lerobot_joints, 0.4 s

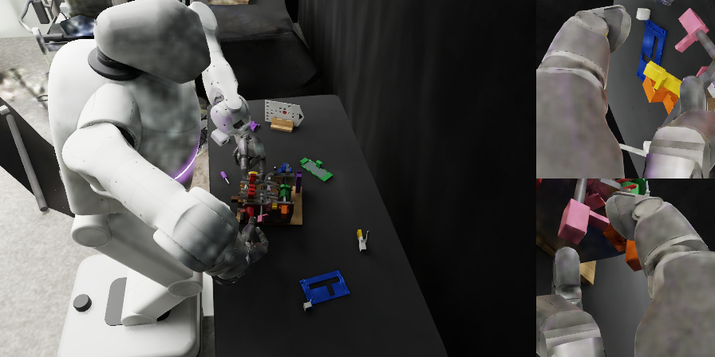R joints 120 -48 -84 115 23 -9 23, 301 -132 120, 8 98 -18, -26 20 95, 30, tips -47 -75 198, -44 -113 198, -24 -78 97, -5 -82 91, 16 -87 80. L joints 75 -51 -14 118 -23 -23 -23, 299 0 178, -26 -87 -42, 55 22 -80, 48, tips -50 67 199, -48 124 199, -25 77 99, -5 79 94, 14 83 85. Camera 259 -829 1058, 8 68 -73, 99 -12 0
{"right_j1.pos": 120.0, "right_j2.pos": -47.6, "right_j3.pos": -84.1, "right_j4.pos": 115.2, "right_j5.pos": 23.0, "right_j6.pos": -8.6, "right_j7.pos": 22.6, "right_grip.pos": 33, "right_thumb_x.pos": -47.0, "right_thumb_y.pos": -75.3, "right_thumb_z.pos": 197.6, "right_index_x.pos": -44.0, "right_index_y.pos": -113.3, "right_index_z.pos": 198.0, "right_middle_x.pos": -24.3, "right_middle_y.pos": -77.8, "right_middle_z.pos": 96.6, "right_ring_x.pos": -4.5, "right_ring_y.pos": -81.7, "right_ring_z.pos": 91.4, "right_little_x.pos": 16.2, "right_little_y.pos": -87.3, "right_little_z.pos": 80.5, "left_j1.pos": 75.5, "left_j2.pos": -50.6, "left_j3.pos": -14.3, "left_j4.pos": 117.7, "left_j5.pos": -23.2, "left_j6.pos": -22.9, "left_j7.pos": -23.1, "left_grip.pos": 51, "left_thumb_x.pos": -49.7, "left_thumb_y.pos": 66.8, "left_thumb_z.pos": 198.9, "left_index_x.pos": -48.1, "left_index_y.pos": 124.1, "left_index_z.pos": 199.0, "left_middle_x.pos": -25.3, "left_middle_y.pos": 76.8, "left_middle_z.pos": 99.4, "left_ring_x.pos": -5.3, "left_ring_y.pos": 79.2, "left_ring_z.pos": 94.0, "left_little_x.pos": 13.7, "left_little_y.pos": 82.8, "left_little_z.pos": 84.6}

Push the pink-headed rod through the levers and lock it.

{"right_j1.pos": 120.8, "right_j2.pos": -47.0, "right_j3.pos": -84.0, "right_j4.pos": 111.1, "right_j5.pos": 7.5, "right_j6.pos": -6.3, "right_j7.pos": 22.5, "right_grip.pos": 36, "right_thumb_x.pos": -46.9, "right_thumb_y.pos": -75.4, "right_thumb_z.pos": 197.6, "right_index_x.pos": -43.9, "right_index_y.pos": -113.1, "right_index_z.pos": 197.9, "right_middle_x.pos": -24.3, "right_middle_y.pos": -77.8, "right_middle_z.pos": 96.6, "right_ring_x.pos": -4.5, "right_ring_y.pos": -81.7, "right_ring_z.pos": 91.4, "right_little_x.pos": 16.2, "right_little_y.pos": -87.4, "right_little_z.pos": 80.4, "left_j1.pos": 75.5, "left_j2.pos": -50.6, "left_j3.pos": -14.3, "left_j4.pos": 117.7, "left_j5.pos": -23.2, "left_j6.pos": -22.9, "left_j7.pos": -23.1, "left_grip.pos": 52, "left_thumb_x.pos": -49.6, "left_thumb_y.pos": 67.0, "left_thumb_z.pos": 198.9, "left_index_x.pos": -47.9, "left_index_y.pos": 123.5, "left_index_z.pos": 198.9, "left_middle_x.pos": -25.3, "left_middle_y.pos": 76.8, "left_middle_z.pos": 99.3, "left_ring_x.pos": -5.3, "left_ring_y.pos": 79.2, "left_ring_z.pos": 94.0, "left_little_x.pos": 13.7, "left_little_y.pos": 82.8, "left_little_z.pos": 84.6}
